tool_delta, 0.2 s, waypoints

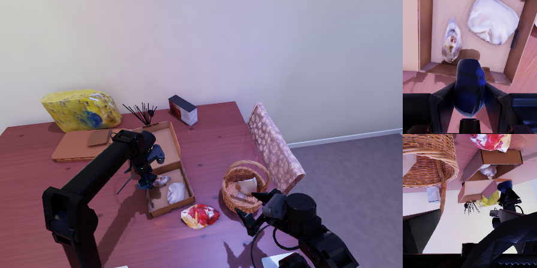R 131 597 262, -65 44 61, -73 -17 -66, 88. L -235 669 389, 0 100 -1, 50 0 -87, 35. Camera 801, -2 72 69, 100 3 0

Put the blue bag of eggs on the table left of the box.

R500500500 L464486498501500507494
